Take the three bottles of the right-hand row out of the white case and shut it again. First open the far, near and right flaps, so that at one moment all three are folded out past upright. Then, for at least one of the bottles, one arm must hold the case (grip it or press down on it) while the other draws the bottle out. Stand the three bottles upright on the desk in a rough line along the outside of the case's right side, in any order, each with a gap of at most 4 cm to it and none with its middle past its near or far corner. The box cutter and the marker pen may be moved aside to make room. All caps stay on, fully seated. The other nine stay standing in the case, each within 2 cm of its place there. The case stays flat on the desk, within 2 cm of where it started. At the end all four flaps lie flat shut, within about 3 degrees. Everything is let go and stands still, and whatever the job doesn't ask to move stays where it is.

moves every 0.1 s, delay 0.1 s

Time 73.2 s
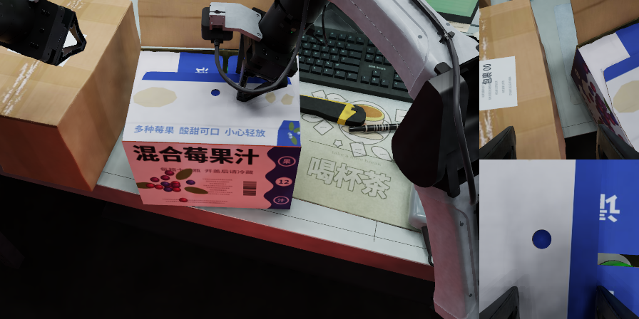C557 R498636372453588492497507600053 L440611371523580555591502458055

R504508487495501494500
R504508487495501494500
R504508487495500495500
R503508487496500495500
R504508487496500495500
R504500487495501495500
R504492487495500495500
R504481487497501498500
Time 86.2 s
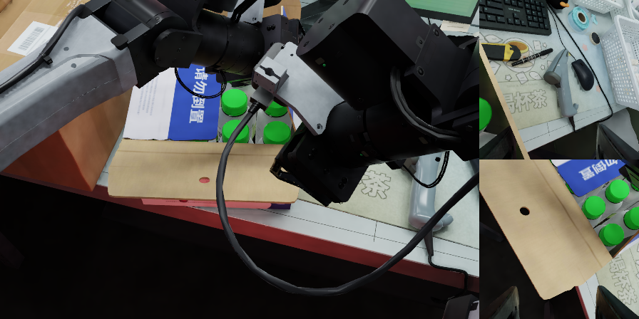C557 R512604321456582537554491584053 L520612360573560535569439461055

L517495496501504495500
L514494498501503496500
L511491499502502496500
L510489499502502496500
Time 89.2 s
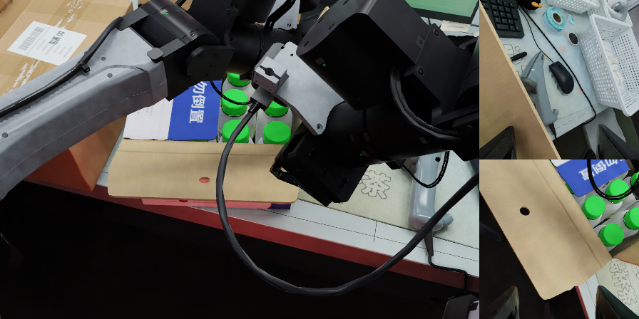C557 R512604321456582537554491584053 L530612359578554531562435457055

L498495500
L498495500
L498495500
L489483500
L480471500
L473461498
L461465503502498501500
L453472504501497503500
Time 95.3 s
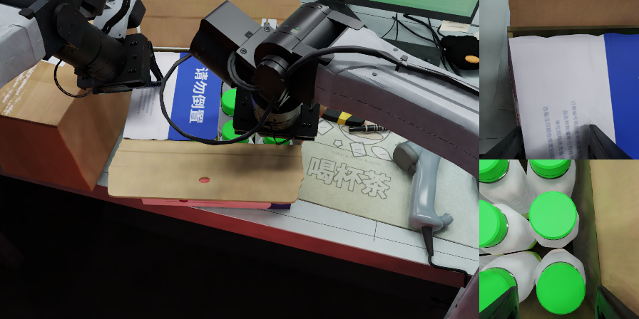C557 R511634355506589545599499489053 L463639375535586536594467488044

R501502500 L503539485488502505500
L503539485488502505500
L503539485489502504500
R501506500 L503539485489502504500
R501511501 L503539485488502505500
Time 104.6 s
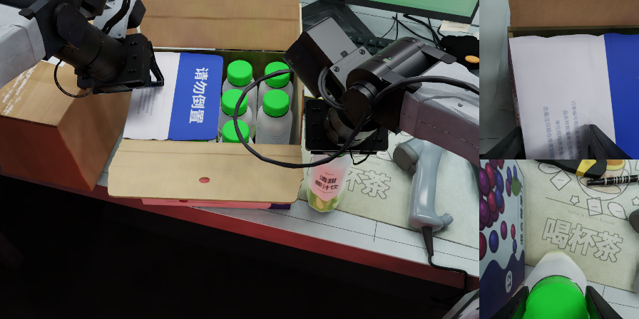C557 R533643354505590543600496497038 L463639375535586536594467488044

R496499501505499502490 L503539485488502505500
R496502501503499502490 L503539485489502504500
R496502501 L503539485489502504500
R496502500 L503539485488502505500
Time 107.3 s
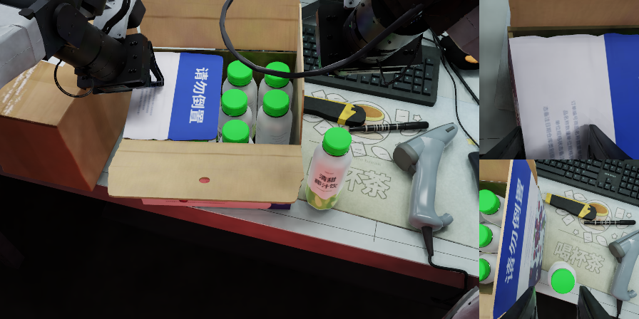C557 R527602356497585553600497509030 L463639375535586536594467488044

R468484504504498502500 L503539485488502505500
R470488503504501504500 L503539485488502505500
R466491502505503505500 L503539485488502504500
R457494502505504506500 L503539485489502505500
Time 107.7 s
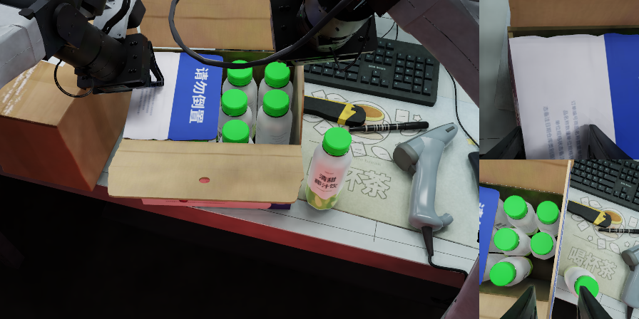C557 R515601358497584554599497511030 L463639375535586536594467488044

R468496501503504505500 L503539485489502504500
R474504502502506504500 L503539485488502504500
R475510501502508504500 L503539485488502505500
R470517501501509504500 L503539485488502505500
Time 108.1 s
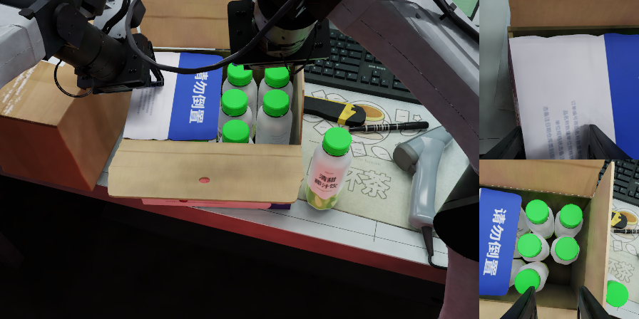C557 R506606359499584554600497507030 L463639375535586536594467488044

R475526502501510503500 L503539485489502504500
R484532502501512502500 L503539485489502504500
R492536500500513500500 L503539485488502505500
R495523498500510501500 L503539485488502505500
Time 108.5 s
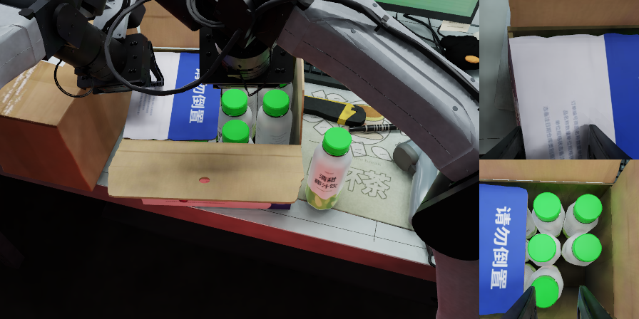C557 R501616360505585552600496498030 L463639375535586536594467488044

R503521498501509502500 L503539485489502504500
R511526499502509503500 L503539485489502504500
R517526497502509502500 L503540485488502505500
R523512496504506504500 L503539485488502505500
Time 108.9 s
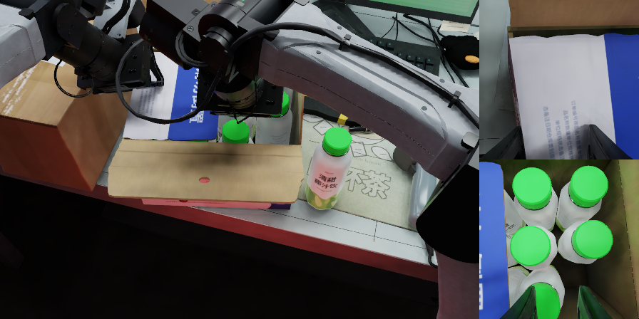C557 R502633359513586549599492488030 L463639375535586536594467488044

R524502499505504505500 L503539485488502504500
R524499499504502504500 L503539485489502504500
R519498500504501503500 L503539485488502505500
R511495499503499503500 L503539485488502505500
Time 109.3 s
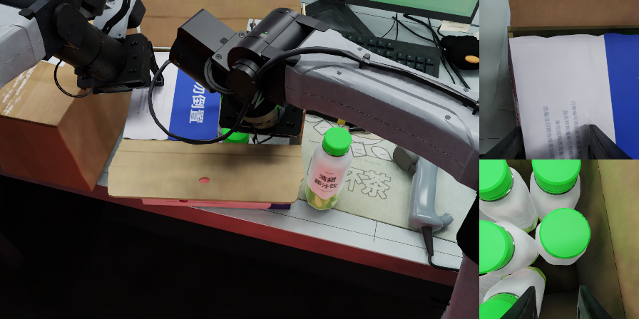C557 R510638359513586550598495483030 L463639375535586536594467488044

R505495500503499502500 L503539486489502504500
R502496500503498503500 L503539485489502504500
R501497500503498503500 L503539485488502505500
R502496500503498502500 L503539485488502505500
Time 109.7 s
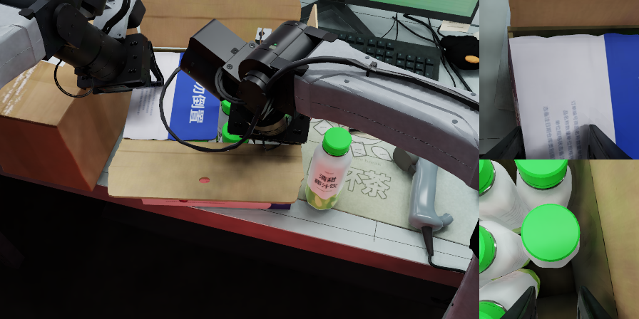C557 R511641359513586550598495482030 L463639375535586536594467488044

R501495500503499503500 L503539485489502504500
R501495500503499503500 L503539485489502504500
R501495500503499503500 L503539485488502505500
R501494500502499502500 L503540485488502505500
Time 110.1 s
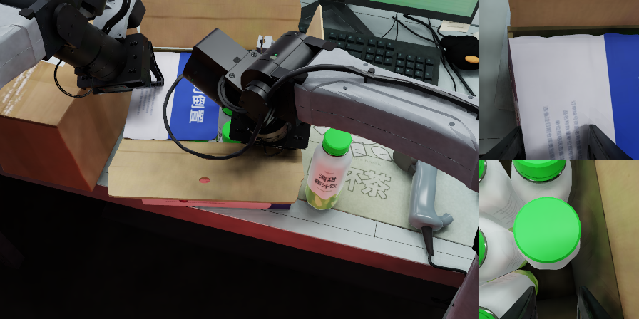C557 R511643359512585551598496483030 L463639375535586536594467488044

R501494499 L503539485489502504500
R501494499 L503539485489502504500
R501494499 L503539485488502505500
R501494499 L503539485488502505500
R501494499 L503539485489502504500
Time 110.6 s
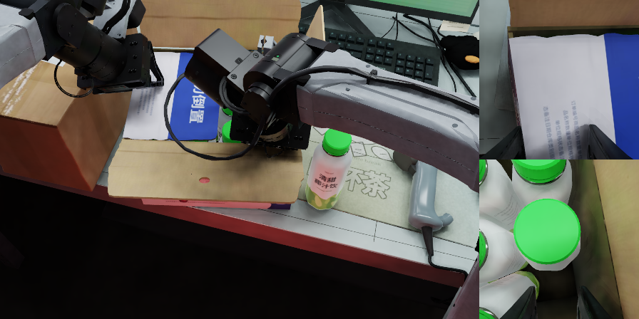C557 R512643359512585551598496483030 L463639375535586536594467488044

R500494499 L503539485489502504500
R499495500 L503539485488502505500
R499495500 L503540485488502505500
R499495500 L503539485489502504500
R499495500 L503539485488502504500
R499495500 L503539485488502505500
R499495500 L503539485488502505500
R499495500 L503539485489502504500
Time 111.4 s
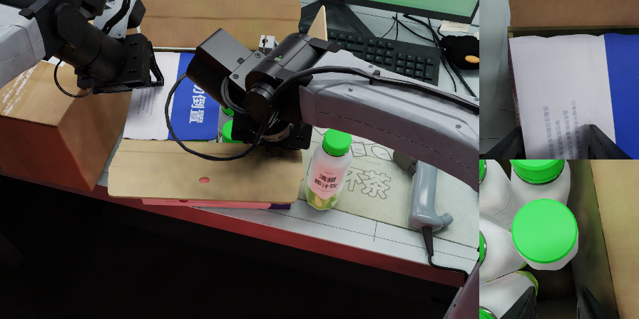C557 R512643359512585551598496483030 L463639375535586536594467488044

R499496500 L503539485489502504500
R499498500 L503539485488502505500
R499498500 L503539485488502505500
R499498500 L503539485489502504500
R499498500 L503539485489502504500
R499498500 L503539485488502505500
R499498500 L503539485488502505500
R499498500 L503539485489502504500
L503539485489502504500
L503539485488502505500
L503539485488502505500
L503539485489502504500
R498500510500500501521 L503539485489502504500
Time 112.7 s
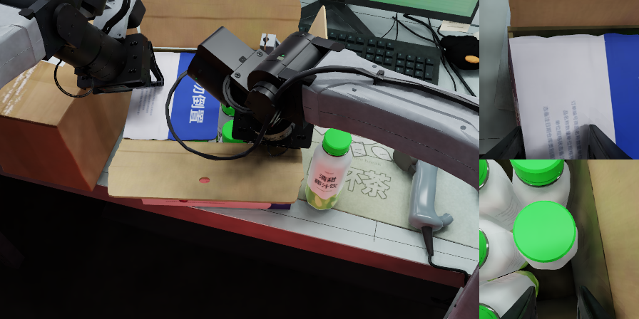C557 R512642359511585552599497483030 L463639375535586536594467488044

R498501518501500501521 L503539485488502505500
R497501523501500501511 L503539485488502505500
R499503522 L503539485489502504500
R498506520 L503539485489502504500
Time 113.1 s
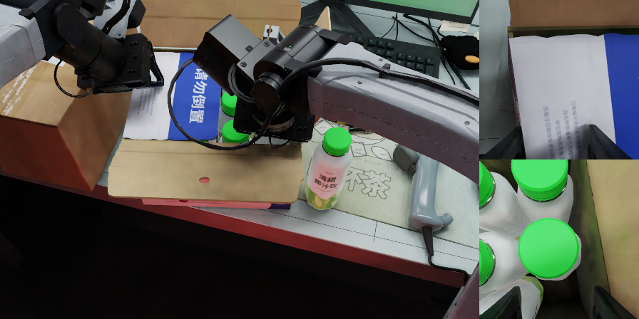C557 R512640362509585552599500483050 L463639375535586536594467488044

R498508519500499497500 L503539485488502505500
R498508518500500497500 L503539485488502505500
R498508517500500497500 L503539485489502504500
R498508517500500497500 L503539485489502504500
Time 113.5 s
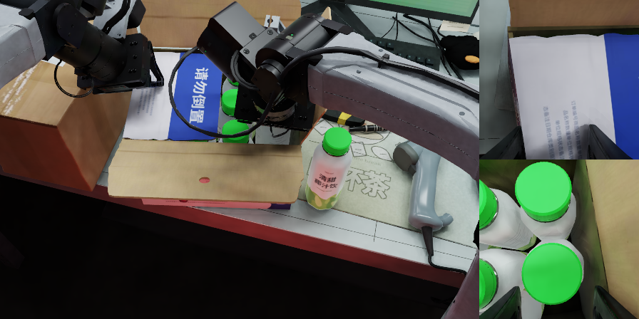C557 R512640366508585552599500484050 L463639375535586536594467488044

R498508517 L503539485488502505500
R498508515 L503539485488502505500
R498508512 L503539485489502504500
R498508510 L503539485489502504500
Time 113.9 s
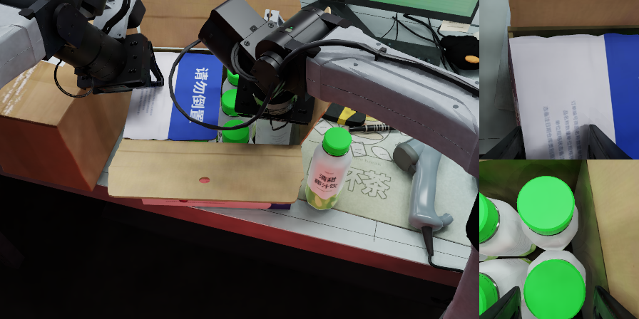C557 R512640368508585552599500484050 L463639375535586536594467488044

R498508509 L503539485488502505500
R498508509 L503539485488502505500
R498506506 L503539485489502504500
R499504505 L503539485489502504500
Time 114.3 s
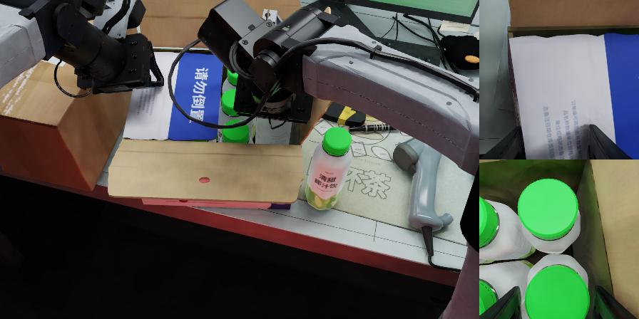C557 R512641369509585552599499484050 L463639375535586536594467488044

R499504505 L503539485488502505500
R499504505 L503539485488502505500
R499504505 L503539485489502504500
R499504505 L503539485489502504500
R499503504 L503539485488502505500
R499501503 L503539485488502505500
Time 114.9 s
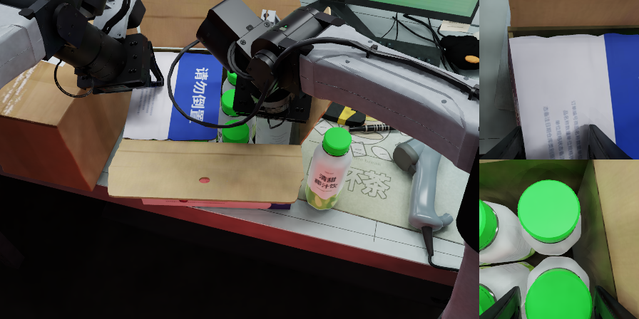C557 R512642370510585552599498484050 L463639375535586536594467488044

R500500502 L503539485489502504500
L503539485489502504500
L503539485488502505500
R499500501500500500460 L503539485488502505500
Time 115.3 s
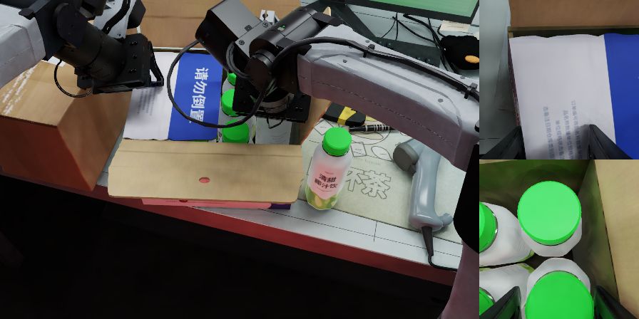C557 R512642370510585552599498484050 L463639375535586536594467488044

R500500501500500500460 L503539485489502504500
R499500500500500500462 L503539485489502504500
R499500500500500500462 L503539485488502505500
R499500500500500500462 L503539485488502505500
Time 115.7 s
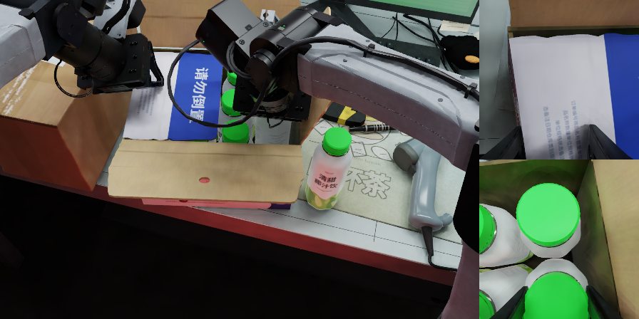C557 R512642371511585552599498484038 L463639375535586536594467488044

R499484500500498500490 L503539485489502504500
R499469500500496500490 L503539485489502504500
R498446500501489501490 L503539485488502505500
R496427503503482503490 L503539485488502505500
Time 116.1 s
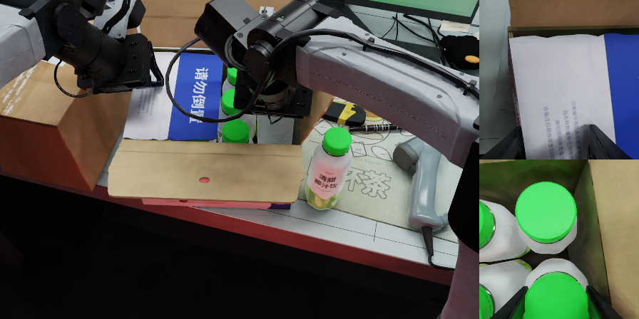C557 R512639370512586549599495486038 L463639375535586536594467488044

R496421503504477503490 L503539485489502504500
R496423501504473503490 L503539485488502504500
R494433499503471503490 L503539485488502505500
R493443497502470502490 L503539485488502505500
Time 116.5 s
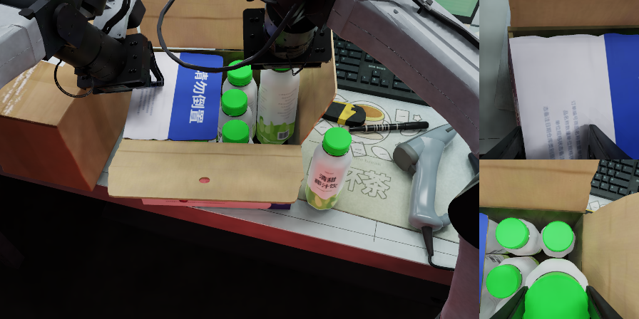C557 R512613371498585552600497509038 L463639375535586536594467488044

R495449492505470504490 L503539485489502504500
R497449486508470506490 L503539485489502504500
R501444478511472508490 L503539485488502505500
R505431470516473512490 L503539485488502505500
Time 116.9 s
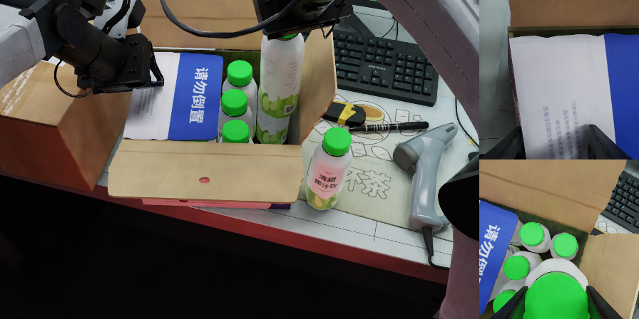C557 R512604372485585551595497532038 L463639375535586536594467488044

R511422461520476515490 L503539485489502504500
R509435467517482513490 L503539485489502504500
R512443463515484511490 L503539485488502505500
R513451459513488511490 L503539485488502505500
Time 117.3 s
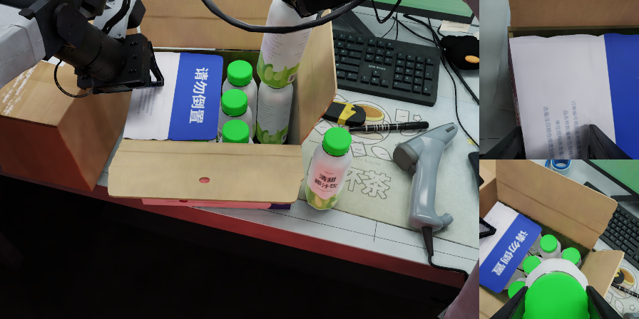C557 R515584364465571561586499550038 L463639375535586536594467488044

R515446452513491513490 L503539485489502504500
R525436450515494515490 L503539485489502504500
R533430454516496515490 L503539485488502505500
R538441470515500511490 L503539485488502505500
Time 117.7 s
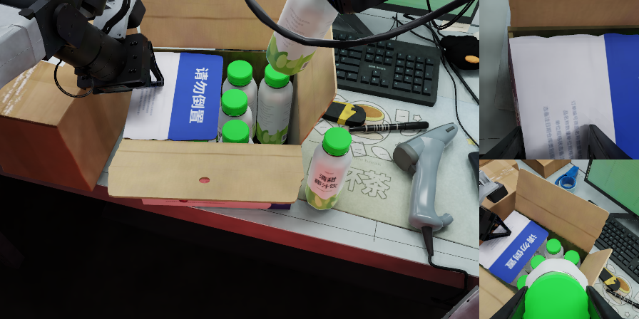C557 R521572355458563565584500554038 L463639375535586536594467488044

R541454485513503508490 L503539485489502504500
R536470493510504505490 L503539485489502504500
R533482499507506503490 L503539485488502505500
R532487501505507503490 L503539485488502505500
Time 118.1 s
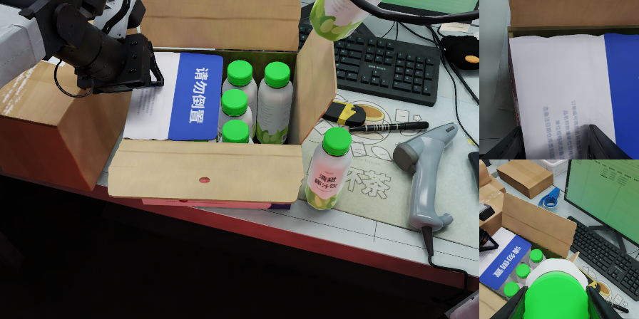C557 R534562354462555575589499546038 L463639375535586536594467488044

R528489500505506503490 L503539485489502504500
R523501500501506502490 L503539485489502504500
R519514500497505501490 L503539485488502505500
R514515499496504501490 L503539485488502505500
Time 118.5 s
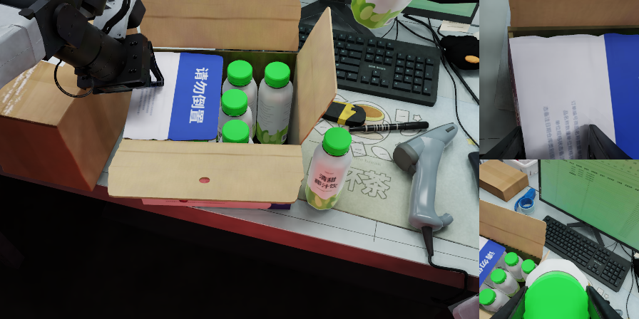C557 R545564359473556578594497534038 L463639375535586536594467488044

R505519502493502501490 L503539485489502504500
R498522504492501501490 L503539485489502504500
R496527507490501500490 L503539485488502505500
R493535512486503501490 L503539485488502505500
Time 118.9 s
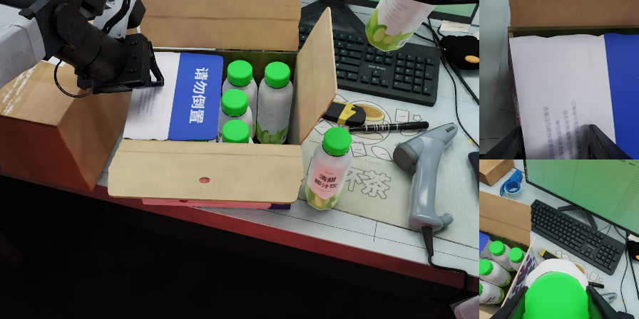C557 R548573362479565573595497530038 L463639375535586536594467488044

R491537515485505502490 L503539485489502504500
R490538515485507502490 L503539485489502504500
R492526509490505503490 L503539485488502505500
R493526506491506502490 L503539485488502505500
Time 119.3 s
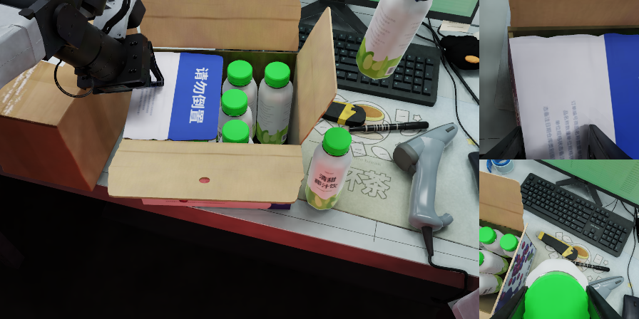C557 R547585368484576563597499525038 L463639375535586536594467488044

R490528506492506502490 L503539485489502504500
R488535510490507502490 L503539485489502504500
R488529508492506502490 L503539485488502505500
R490532503495507503490 L503539485488502505500
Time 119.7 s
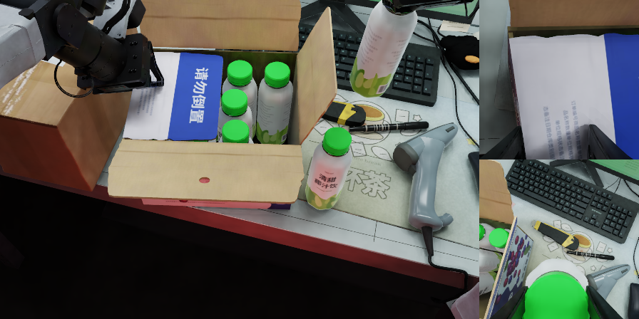C557 R546595372489582556598500519038 L463639375535586536594467488044

R491533498498507504490 L503539485489502504500
R492536492499508505490 L503539485489502504500
R496520487501507505490 L503539485488502505500
R496515487503508506490 L503540485488502505500
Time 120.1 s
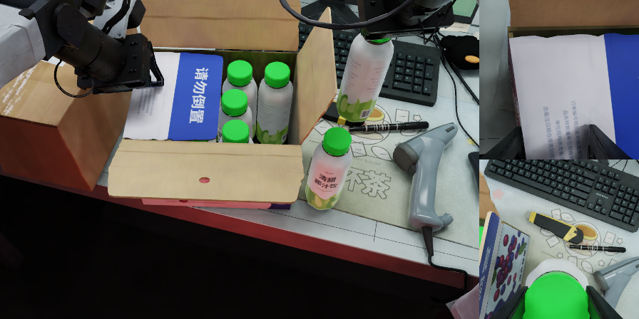C557 R543611375493586550599500513038 L463639375535586536594467488044

R497518488504509507490 L503539485489502504500
R496528488503510507490 L503539485489502504500
R497522487502508506490 L503540485488502505500
R489519487502507504490 L503540485488502505500
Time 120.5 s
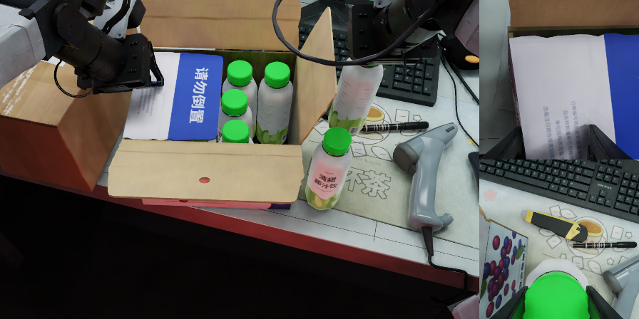C557 R543624374496586551600503504038 L463639375535586536594467488044

R481517489503507502490 L503539485488502504500
R481512490504506502490 L503539485488502504500
R479515489503505499490 L503539485489502504500
R478518489503505496490 L503539485489502504500
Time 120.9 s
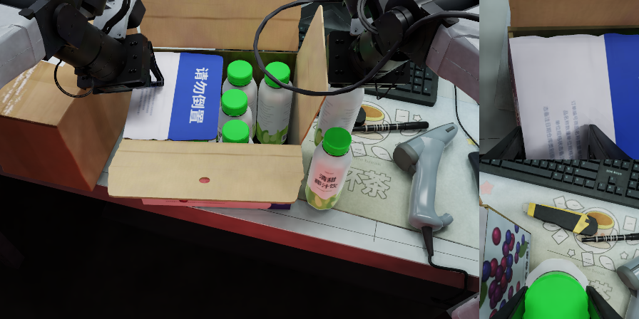C557 R537630373498585553600502500038 L463639375535586536594467488044

R482514491502504496490 L503539485488502505500
R491518492501504498490 L503539485488502505500
R500519493502504500490 L503539485489502504500
R502520493501503500490 L503539485489502504500
